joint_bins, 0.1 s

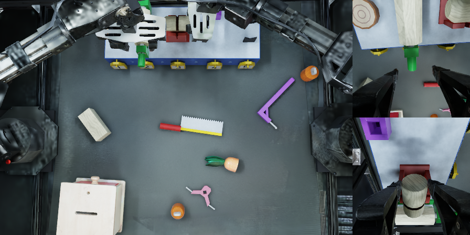R joints -38 27 -20 5 72 143, 304 -35 133, 5 19 -98, -100 2 -4, 38. L joints 33 17 -14 -1 85 -56, 229 97 170, 0 0 -100, -3 -100 0, 50. Camera -5 -37 868, 8 6 -99, 0 -100 -6

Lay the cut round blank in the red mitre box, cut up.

128 129 130 128 125 128 113 128 128 128 128 128 128 207
